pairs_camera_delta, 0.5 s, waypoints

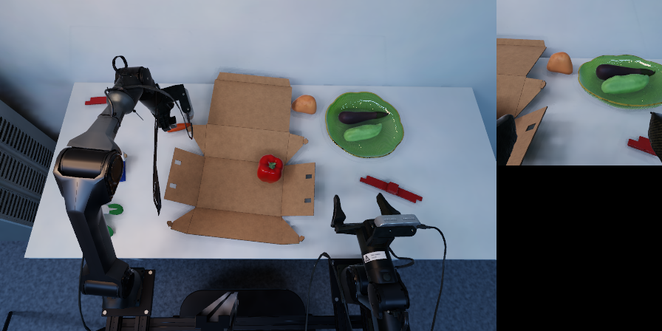R 271 82 722, -5 -81 58, 100 -4 3, 100. L -238 -148 903, 10 24 97, -30 -92 26, 54. Camera 863, 2 -36 -93

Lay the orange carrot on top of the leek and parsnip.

R: position x=+0 y=+0 z=+0 rotation rx=+0.0 ry=+0.1 rz=+0.0 | L: position x=+9 y=+21 z=+52 rotation rx=-5.2 ry=+0.1 rz=+0.8 grip=+1
